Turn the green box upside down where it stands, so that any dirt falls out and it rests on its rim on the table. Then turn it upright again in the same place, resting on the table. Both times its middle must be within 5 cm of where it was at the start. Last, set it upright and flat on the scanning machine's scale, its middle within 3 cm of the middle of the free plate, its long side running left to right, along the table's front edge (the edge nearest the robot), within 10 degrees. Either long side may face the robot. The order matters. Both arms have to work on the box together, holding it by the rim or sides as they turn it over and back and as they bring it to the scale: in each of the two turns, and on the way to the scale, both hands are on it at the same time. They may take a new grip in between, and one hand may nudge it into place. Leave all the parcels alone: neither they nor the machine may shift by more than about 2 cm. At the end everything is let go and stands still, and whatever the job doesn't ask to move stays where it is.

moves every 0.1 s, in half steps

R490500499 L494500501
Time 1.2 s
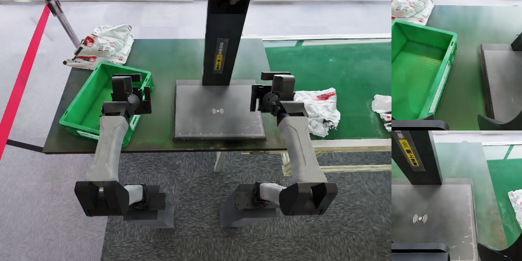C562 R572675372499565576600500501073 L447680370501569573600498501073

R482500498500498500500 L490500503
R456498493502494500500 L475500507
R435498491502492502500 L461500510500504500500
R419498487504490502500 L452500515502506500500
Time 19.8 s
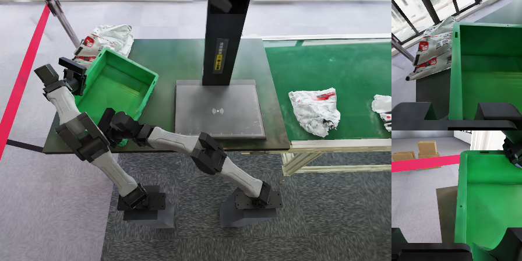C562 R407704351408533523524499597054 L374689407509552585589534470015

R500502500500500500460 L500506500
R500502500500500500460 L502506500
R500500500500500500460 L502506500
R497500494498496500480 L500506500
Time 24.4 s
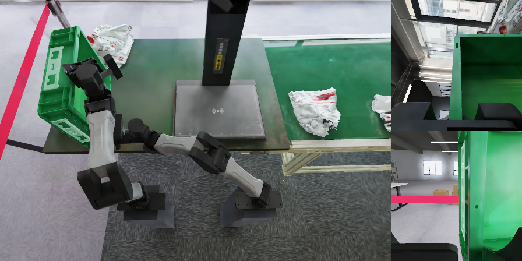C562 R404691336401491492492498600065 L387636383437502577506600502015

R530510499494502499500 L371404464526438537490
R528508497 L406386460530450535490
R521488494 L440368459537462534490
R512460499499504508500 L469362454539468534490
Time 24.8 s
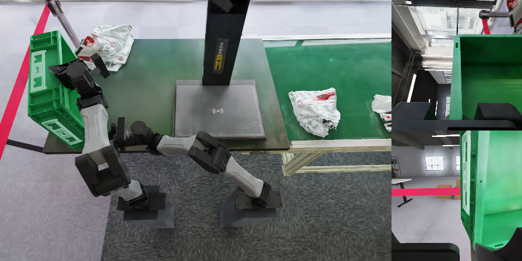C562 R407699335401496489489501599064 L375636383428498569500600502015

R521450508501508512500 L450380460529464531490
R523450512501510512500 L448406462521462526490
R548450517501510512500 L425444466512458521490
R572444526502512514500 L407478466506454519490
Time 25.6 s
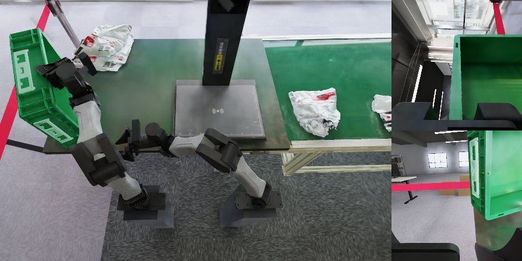C562 R422702333401499486486504599064 L363639383422493562495600506015

R556436536506514521500 L476502465514470520490
R557440532506514519500 L472506465512470517490
R561446529504512517500 L462516464511472511490
R555444534506514519500 L451526465510472505490
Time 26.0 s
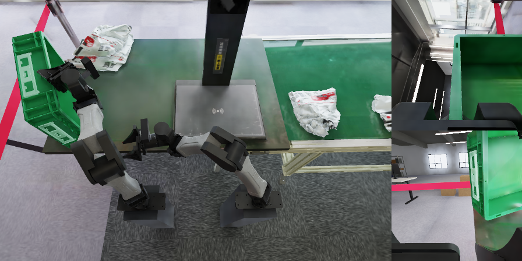C562 R429702333401498486486504599064 L362644383422491562495600508015

R541442534506514519500 L457542471502474500490
R531444529506514517500 L462550476496474498490
R525446527504514517500 L470550479492474499490
R523448527504514517500 L474546481490474499490
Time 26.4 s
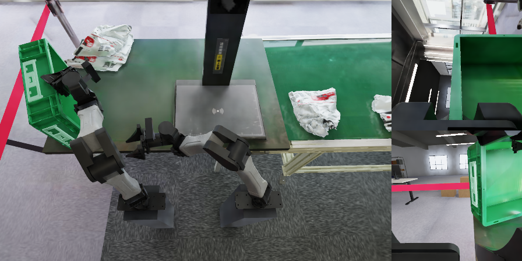C562 R432701334401497485485504599064 L361651384422496562500600506015

R521448530504516515500 L474538477490474501490
R521450532504516515500 L472536475488472501490
R521450530504516515500 L473536473488472503490
R521452530504516515500 L472536475486472502490
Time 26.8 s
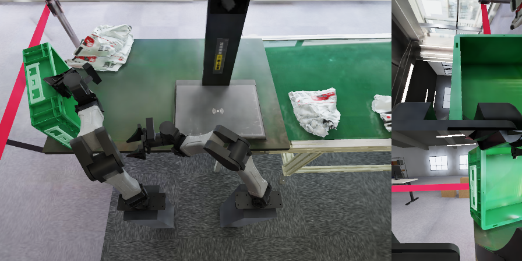C562 R433701334401496485485503599064 L361655384422500562503600504015

R519452530504516515500 L473536473486472502490
R519452530504516515500 L475536473486472502490
R519450530504516515500 L475536473486472502490
R519452530505516513500 L475534473486472502490
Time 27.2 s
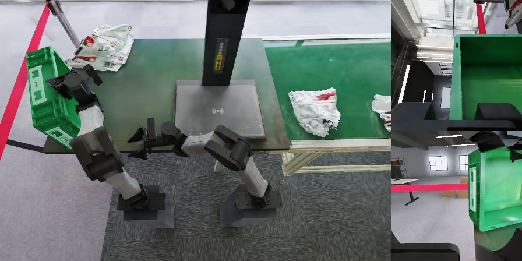C562 R434700334401496486486503599064 L361657384422503562505600502015

R513454530505514513500 L475530473487472505490
R506466523503512510500 L475526473487472505490
R502486516501510506500 L475526473487472505490
R501504508498506500500 L475528473487472505490
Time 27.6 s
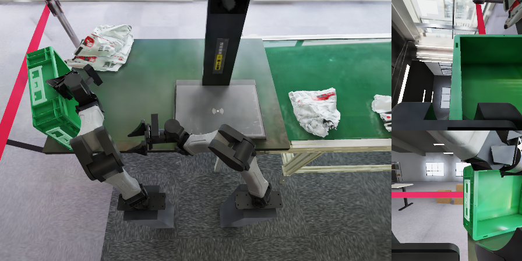C562 R436693337401489490490500599064 L361657384422503562505600502015

R500512504 L475526473487472505490
R500508502 L475526473487472505490
R498508500 L476526475487474505490
R498508500 L475526473487474505490
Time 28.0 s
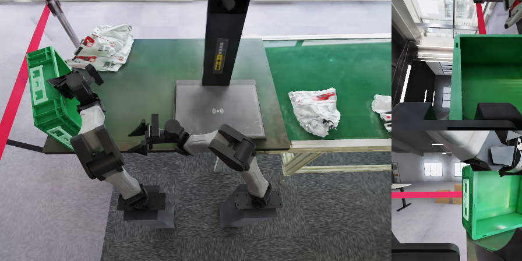C562 R436693337401489491491500600064 L361658385421502562503600501015

R498508498 L475524471490476503490
R498508498 L475522469490478499490
R498508498 L477522469492480497490
R498508498 L479522470492482497490
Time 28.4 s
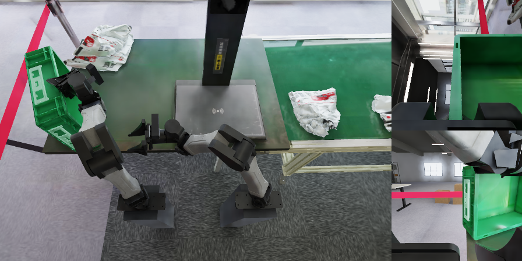C562 R436693337401489491491500600064 L361658385419500559501600501015

R498508500 L481522472490486495490
R500508500 L484524476490488495490
R500508500 L486524480490492495490
R498506500 L488526483488492495490
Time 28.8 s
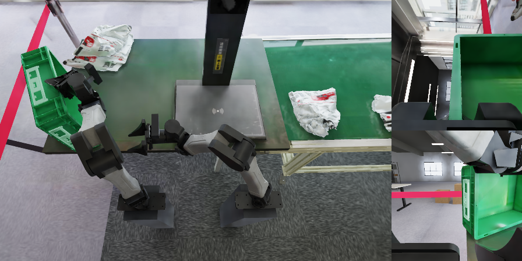C562 R436694337401490491491500600064 L360657384418499557500600502016

R498506500 L490526485488494495490
R498504500 L492526485488494495490
L492526485488494495490
L492526485488494495490
L492526485488494495490
L492526485488494495490
L492526485488494495490
L492526485488494495490
L492526485488494495490
L494520497490496495490
L497512508492498495490
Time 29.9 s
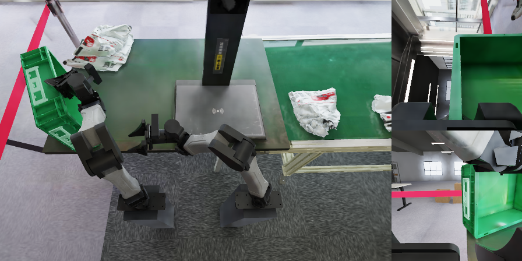C562 R436694337401491491491501600064 L360657384417499556500600502016

L500506520494500497490
L505498531496504498490
L509498527496508498540
L514496524498510498540
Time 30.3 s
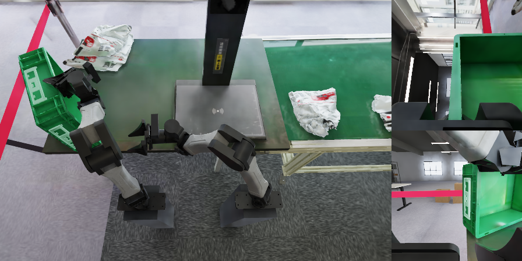C562 R436694338401491491491501600064 L358658385415500553499600499029

L518494520500510498540
L520496522503512494534
L523502527505514492514
L523504529505514492508
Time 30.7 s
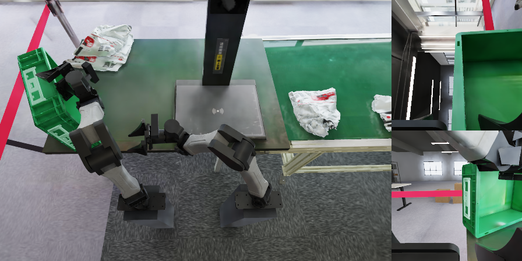C562 R435694338401491491491501600064 L357656384414499552497600498075

L523506527503514492500
L518506520503512492500
L516508520501510492500
R510500503 L528508521499508494500
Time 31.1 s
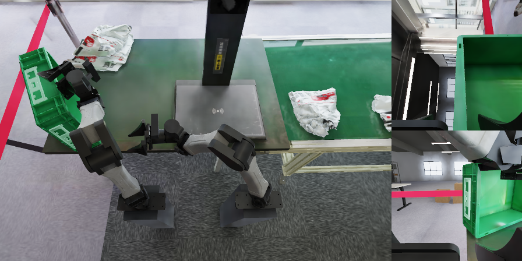C562 R435694338401491491491501600064 L358656386416500554500600501074

R517498506500504498500 L538504518498506496500
R537498512500508498500 L558496520
R553496516498510496500 L573486518
R565494515499510494500 L577482514
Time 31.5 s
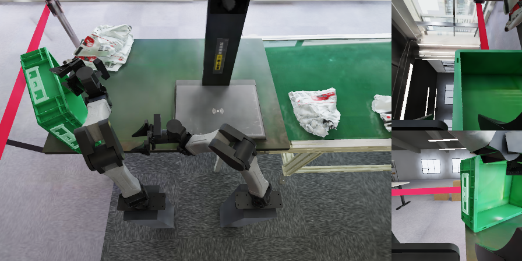C562 R439698339400494494494503600064 L368658393420502560502600499074

R578474522502514496500 L572466502500492498500
R586460523504514498500 L563452491504488496500
R592464524504516496500 L558442482507486495500
R594472524505516494500 L543446474511488487500
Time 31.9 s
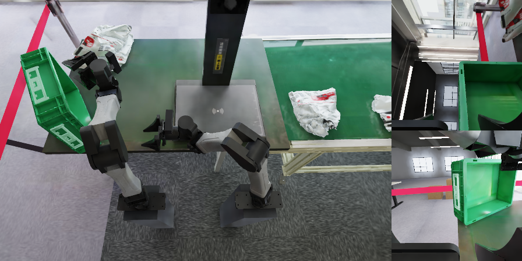C562 R451694344400496502502504600064 L380652397420502561504600501074

R596484522503516492500 L529456471512488479500
R598490521501516490500 L517468470513490473500
R571494512503512492500 L509484471508490479500
R572494508503510492500 L507490471507492477500
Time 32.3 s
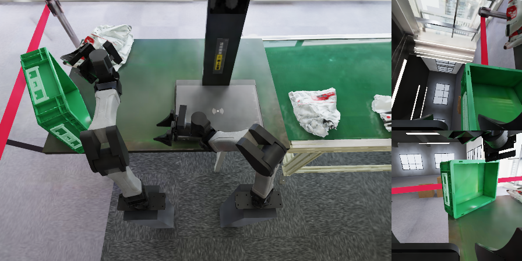C562 R463692350401499511511504599064 L384646396420505560514599510074

R578494506501510490500 L507492473507494475500
R595498512499512488500 L507484473511496471500
R574494508503508492500 L507484475508496479500
R570496503503506492495 L503482472510496477500
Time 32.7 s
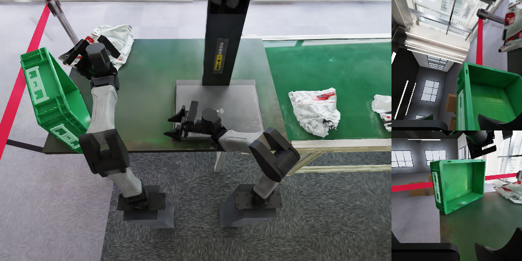C562 R474691355402502520520504598063 L385644395420512559526595515074

R575504498499506490495 L497484472511498475500
R592506502497510488500 L493484471513500471500
R573502498501506490500 L495488475510500479500
R571502495501504490500 L487490470510500477492
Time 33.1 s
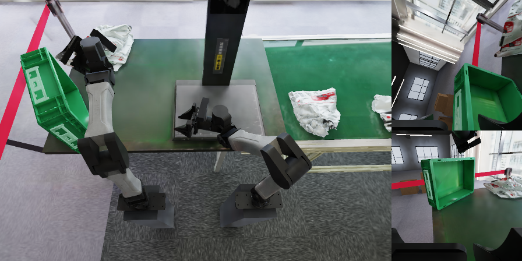C562 R485689359404506527527503596058 L385641393422517560537590522071

R573508494499504490500 L485490470511500475492
R593510500497508488500 L481486470513500471500
R569508495499506490500 L485488472510500479500
R567508491499504490500 L483496474510502477494
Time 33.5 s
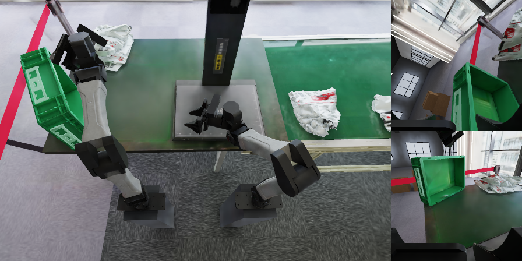C562 R497688363406510534534502594058 L382638391424521562547584529064

R569512491497504490500 L481504474509502475494
R589512497495508487500 L475500471511502471500
R567512493497504492500 L480496476510502477500
R564512489497502492500 L478504478511502475495
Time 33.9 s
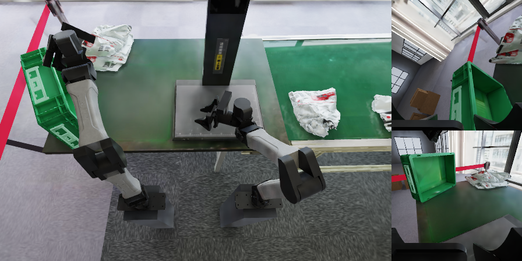C562 R508688367410513540541502591058 L378636388426525563555576534060

R566514489497502490500 L472516477511504469495
R571510493497504490500 L470514477511504469500
R569502495501506492500 L457516471516504463496
R559498492501502492500 L452526475516506460494
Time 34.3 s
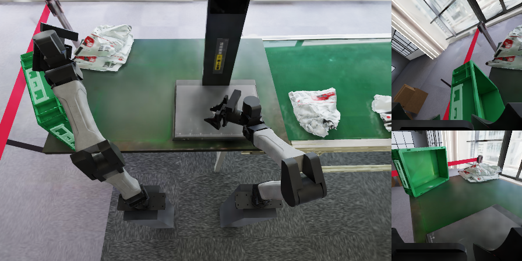C562 R519690370413519546547503588058 L372634383431529566566562542048

R545494491503500494496 L444542476519508454493
R533490489505498494500 L440554480519508450500
R515482488506496497500 L441570486520510446495
R505478488508494499500 L445578492518512446500
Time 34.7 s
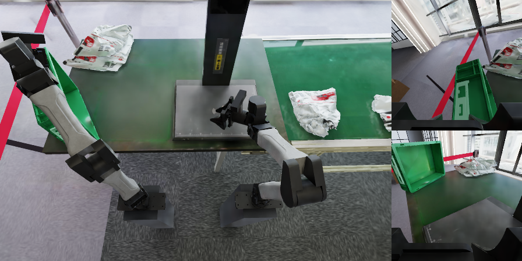C562 R525692370415523547549504587053 L361637376437533570577541549044

R501474488510494501500 L468566501512512459500
R499474490510494501500 L474560503512512461500
R499474490510496501500 L476552501514510465500
R501474490510496501500 L472550499514510467500
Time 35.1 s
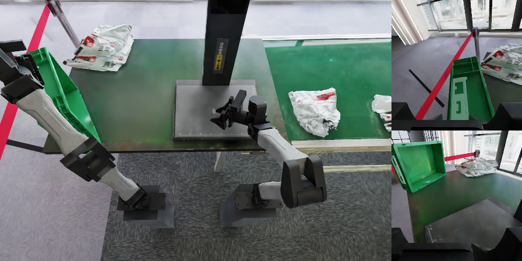C562 R525691369414522546548504587053 L356642374446537576584522549043

R501478492510496501500 L472548495509506475500
R500488496506496501500 L474546497507504477500
L480542502506504479500
L478544502506504481500
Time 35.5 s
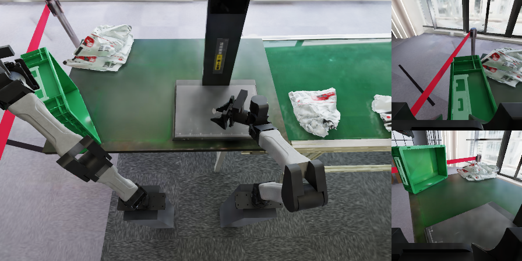C562 R525688369413520546547500588053 L354645373451538579587511549043

L478542502506504483500
L472540497506502485500
L476538499503502488500
L476542503503502488500
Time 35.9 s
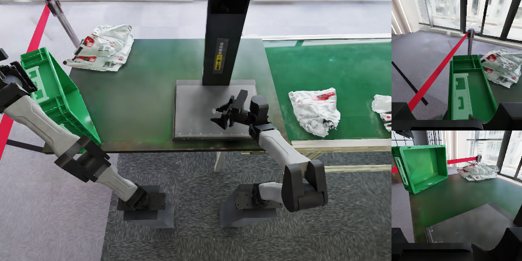C562 R525688368413520545546500589053 L353646372454538580588504548043

L474544503503500486500
L474542503501500488500
L474540503499498492500
L477534504
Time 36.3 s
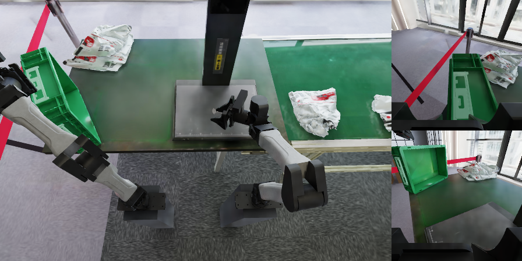C562 R525688368413520545546500589053 L352648372456539581588499548043

L479528504
L479526504
L480526502
L482524502
